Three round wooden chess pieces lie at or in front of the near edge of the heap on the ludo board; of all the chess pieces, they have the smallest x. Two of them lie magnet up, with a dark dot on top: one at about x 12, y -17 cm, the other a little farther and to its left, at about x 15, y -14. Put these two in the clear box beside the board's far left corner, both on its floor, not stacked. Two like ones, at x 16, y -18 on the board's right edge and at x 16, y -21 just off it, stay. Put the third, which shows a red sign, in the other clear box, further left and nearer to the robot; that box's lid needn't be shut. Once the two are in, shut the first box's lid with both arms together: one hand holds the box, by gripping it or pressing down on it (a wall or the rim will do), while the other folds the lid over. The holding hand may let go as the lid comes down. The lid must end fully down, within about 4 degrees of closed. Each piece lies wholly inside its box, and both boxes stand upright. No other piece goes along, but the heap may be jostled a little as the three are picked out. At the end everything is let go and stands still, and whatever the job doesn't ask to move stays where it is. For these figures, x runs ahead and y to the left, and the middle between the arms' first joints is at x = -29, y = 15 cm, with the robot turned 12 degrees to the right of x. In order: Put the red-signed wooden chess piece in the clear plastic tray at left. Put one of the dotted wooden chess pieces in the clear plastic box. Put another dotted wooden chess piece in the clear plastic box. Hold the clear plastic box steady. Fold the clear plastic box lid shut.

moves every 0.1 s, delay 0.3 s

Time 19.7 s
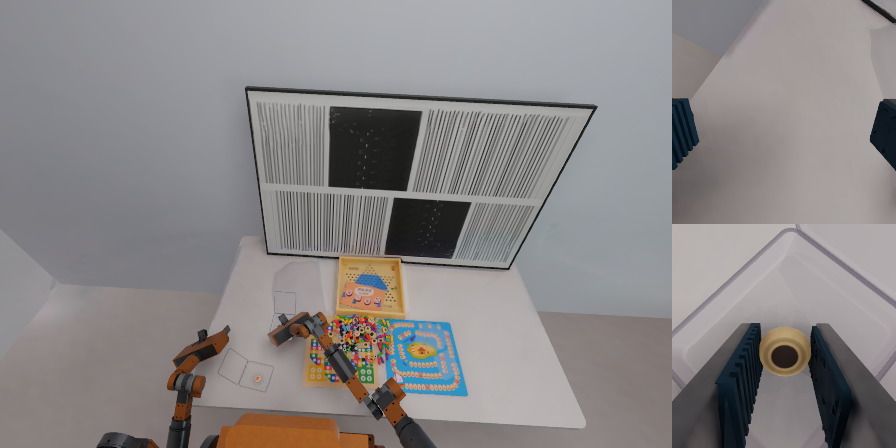C546 R453808395463581545578501562023e539763312 L393791380505562578590463524088e397790258

hold
hold
hold
hold
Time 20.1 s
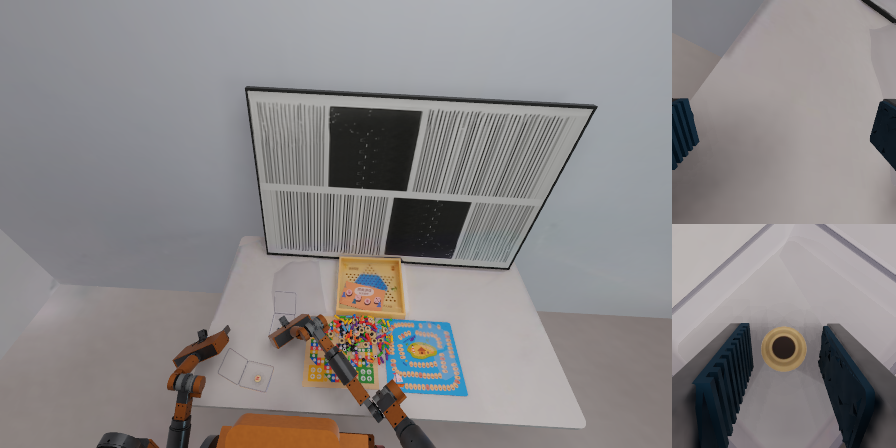C546 R453809395463581546578501562031e539764311 L393791380505562578590463524088e397790258

R500490500
R500480500
R511469499497501498500
R522462497494503496500
R538473496492504496500
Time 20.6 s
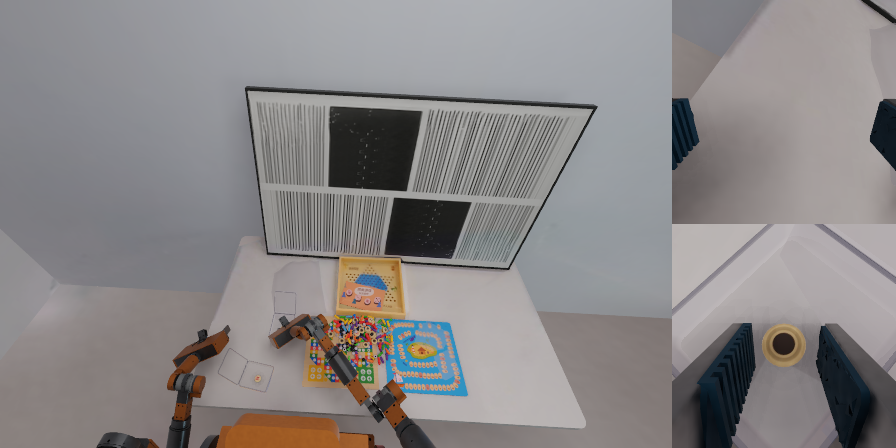C546 R454806395464581545578500562031e540763313 L393791380505562578590463524088e397790258

R552489493491505495500
R559497493491505494500
R559499492491505494500
R560499493491505494500
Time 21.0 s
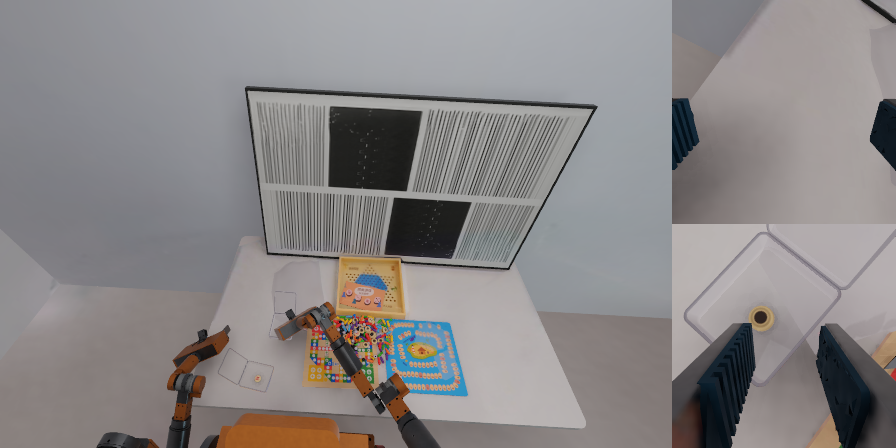C546 R469795391472589537582502558031e544761317 L393791380505562578590463524088e397790258

R559499492491505494500
R559499492491505493500
R558499492491505493500
R559499492491505494500
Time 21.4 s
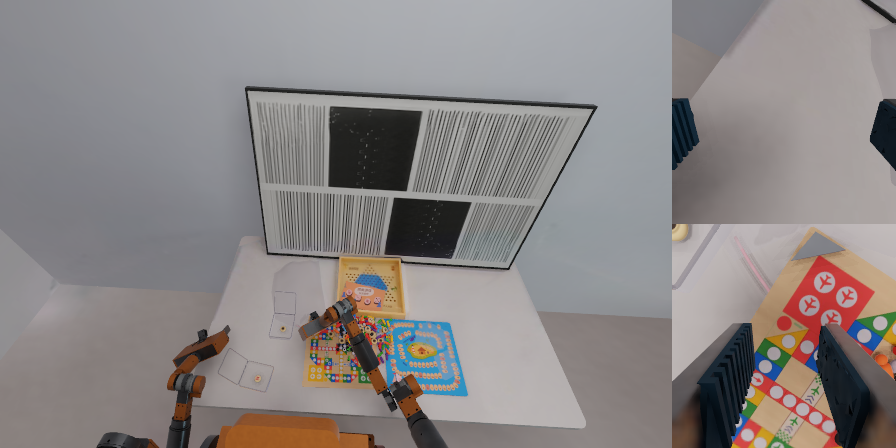C546 R494795386482595525586503551031e554763319 L393791380505562578590463524088e397790258

R560499491491505494500
R559500492491505494500
R558501492491505494500
R544511494493504495500
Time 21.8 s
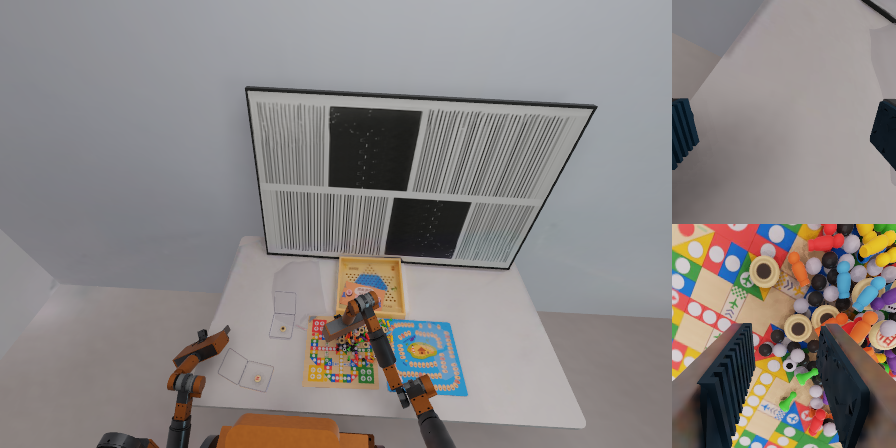C546 R518795381492599511589502545031e565763321 L393791380505562578590463524088e397790258

R529521496494503496500
R515522498497502498500
R507519500
R505517500
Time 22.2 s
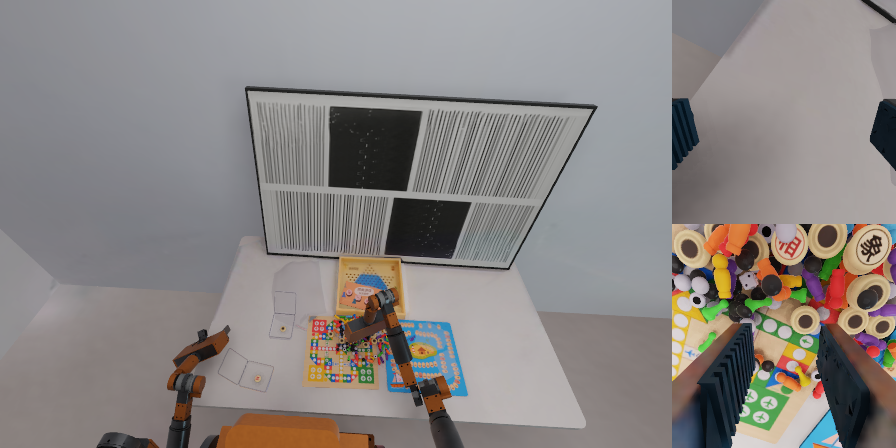C546 R537800377499600500592501539031e574764320 L393791380505562578590463524088e397790258

R506516500
R504509500
R501502500
hold
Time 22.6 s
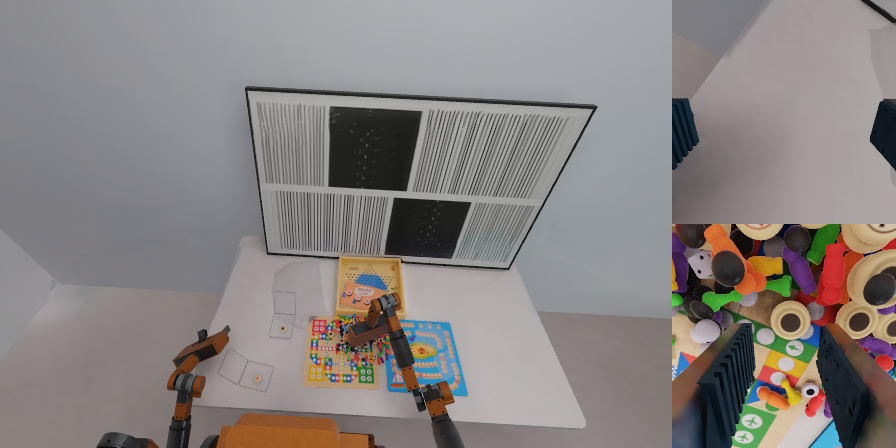C546 R539806378499600500592501539031e576766318 L393791380505562578590463524088e397790258

hold
R500502500
R500504500
R500504500
R500504500
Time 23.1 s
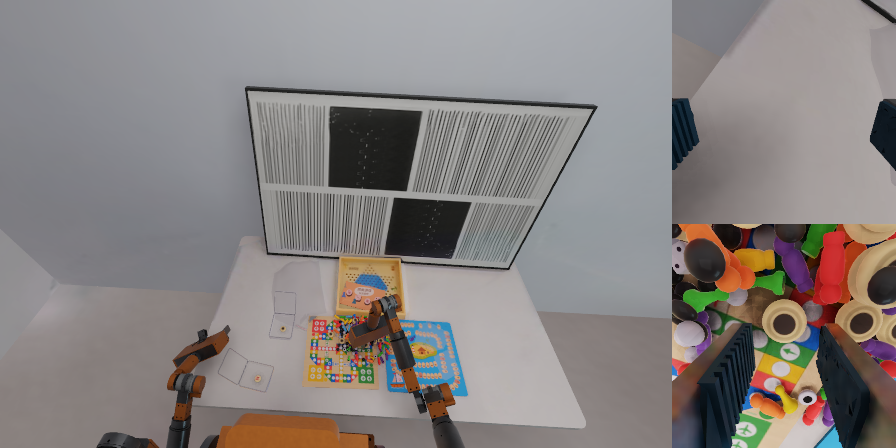C546 R539807377499600500592501539031e576767318 L393791380505562578590463524088e397790258

R500504499
R500504499
R500504500
R500504500
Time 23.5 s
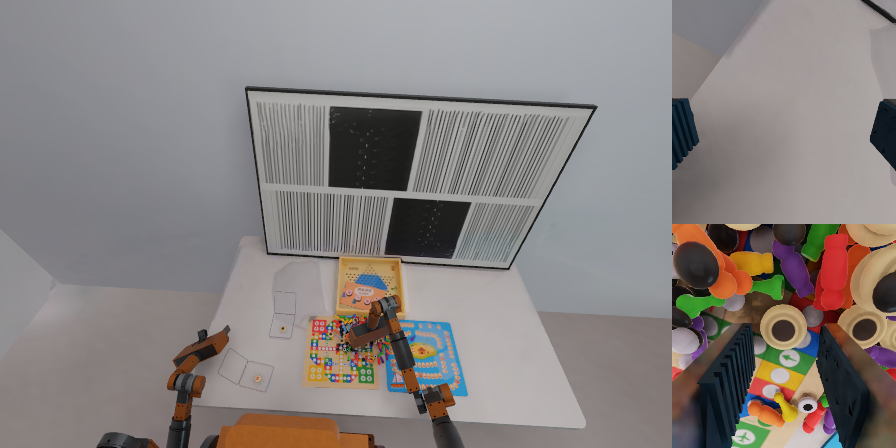C546 R539808377499600500592501539031e576768317 L393791380505562578590463524088e397790258

R500504500
R500504500
R500503500
R500503499
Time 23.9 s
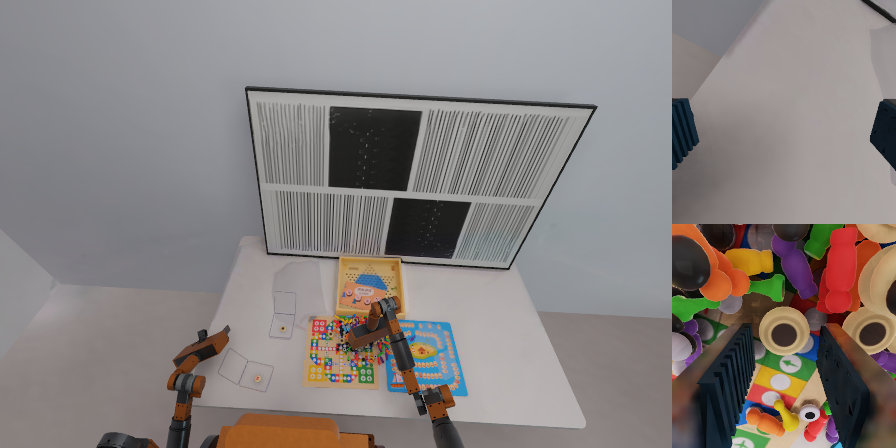C546 R539810378499600500592501539031e576768316 L393791380505562578590463524088e397790258

R500504500
R500504500
R500501500500500500485
R500500500500500500485
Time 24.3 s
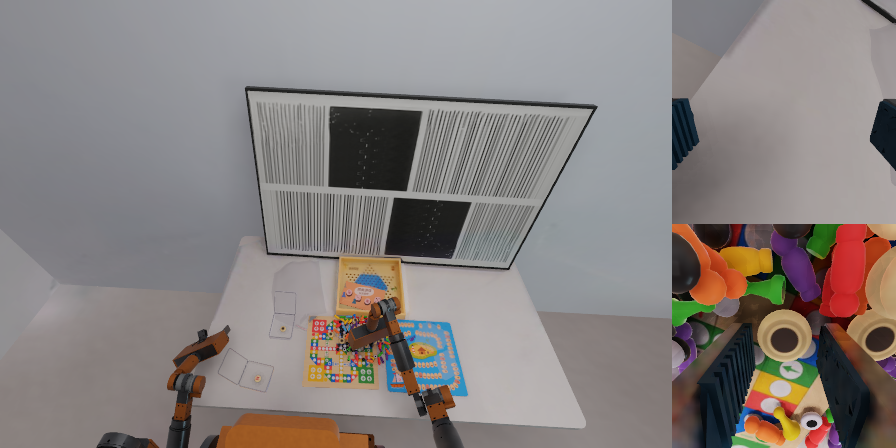C546 R539811378499600500592501539031e576768316 L393791380505562578590463524088e397790258

R500500500500500500492
R500500500500500500493
R500499500500500500493
R500490500500500500493
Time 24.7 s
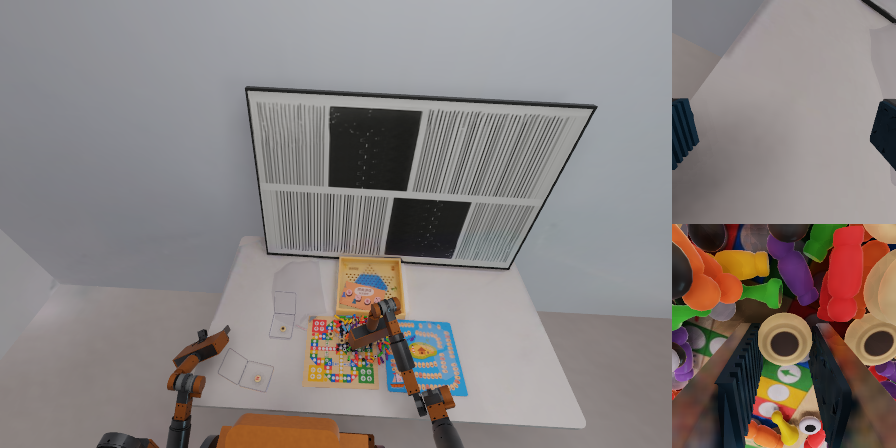C546 R539811378499600500592501539023e576768316 L393791380505562578590463524088e397790258

R500481500
R494467502503498502490
R489457503506497504490
R469469508508496505490
R450485511509496506490
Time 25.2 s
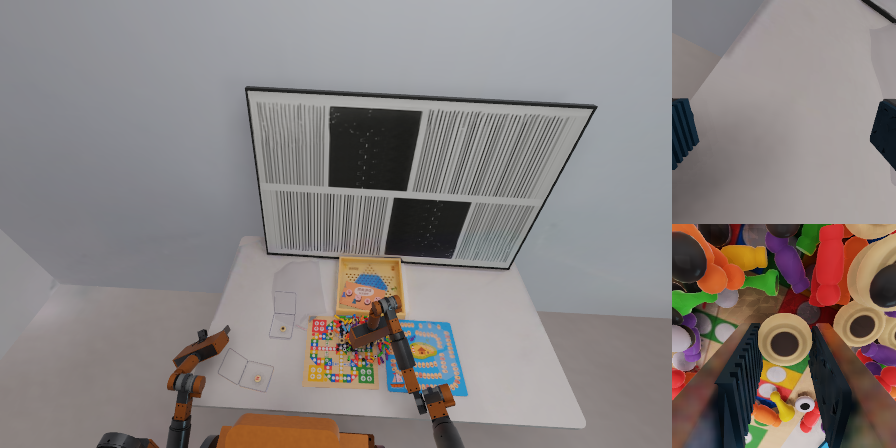C546 R538802378498600502591501540023e574767318 L393791380505562578590463524088e397790258

R441495509509495506490
R441500509509495506490
R441501509509495506490
R442501509508495506490
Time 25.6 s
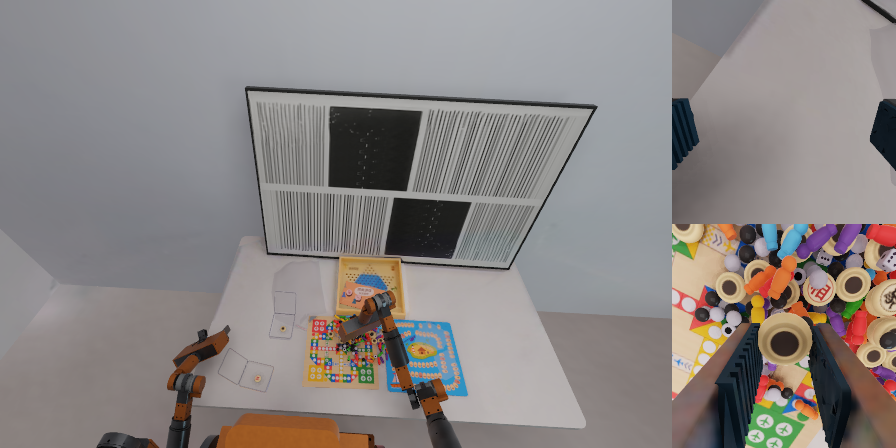C546 R518795383489598516589502546023e566765319 L393791380505562578590463524088e397790258

R442502509508495506490
R441502509509495506490
R441501509509495506490
R441501509508496506490
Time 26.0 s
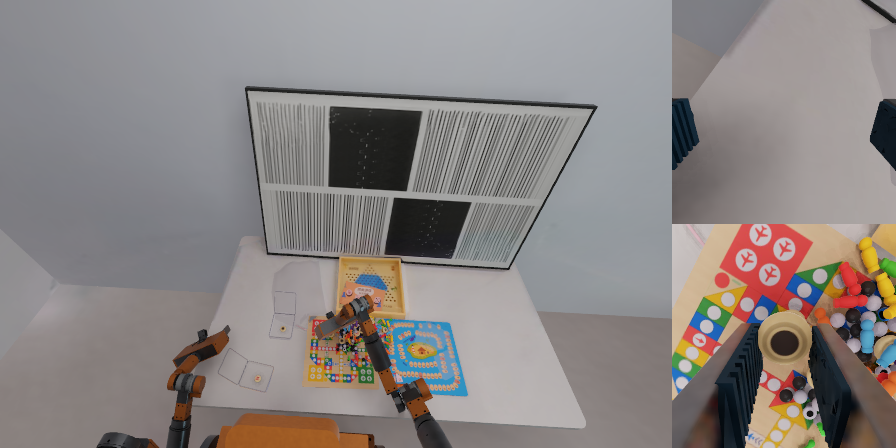C546 R497796389481594527585503552023e556765317 L393791380505562578590463524088e397790258

R441502509508496505490
R442502508508495505490
R447505507508495505490
R452510507507496505490
